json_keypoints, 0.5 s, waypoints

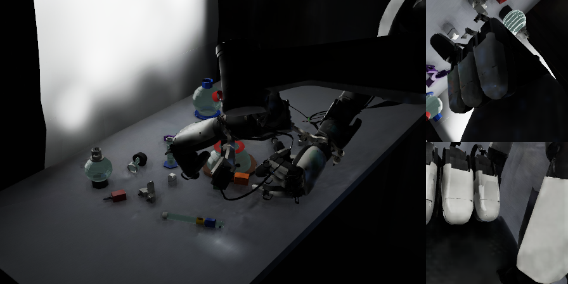R 331 101 39, 58 29 -76, 50 -87 5, 32, tips 43 102 69, 46 45 74, 27 74 5, 40 74 -9, 51 73 -27. L 400 202 70, 26 -54 -80, 90 44 0, 34, tips 35 -103 70, 35 -43 71, 12 -75 5, 24 -76 -10, 38 -77 -26. Camera -248 942 737, 56 -66 -51, -76 -65 0
{"right": {"points": [261.6, 66.0, 130.2, 318.6, 123.1, 37.7, 344.3, 78.2, 40.4], "thumb": [43.5, 102.4, 68.6], "index": [45.6, 44.7, 74.1], "middle": [26.8, 74.4, 4.5], "ring": [40.3, 74.3, -8.9], "little": [51.3, 72.9, -27.1]}, "left": {"points": [368.0, 267.0, 165.8, 424.0, 214.1, 69.8, 375.4, 190.4, 69.8], "thumb": [34.8, -103.1, 70.0], "index": [35.1, -43.1, 71.5], "middle": [12.3, -74.6, 4.9], "ring": [24.2, -76.4, -9.7], "little": [37.9, -77.5, -25.9]}}

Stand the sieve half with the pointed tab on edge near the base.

{"right": {"points": [261.5, 65.9, 130.2, 317.2, 125.6, 37.6, 345.8, 75.8, 40.5], "thumb": [43.5, 101.6, 68.4], "index": [45.6, 45.3, 73.9]}, "left": {"points": [407.9, 300.8, 199.3, 445.6, 266.2, 87.7, 394.9, 253.2, 86.9], "thumb": [34.9, -103.0, 70.0], "index": [35.1, -43.5, 71.3]}}
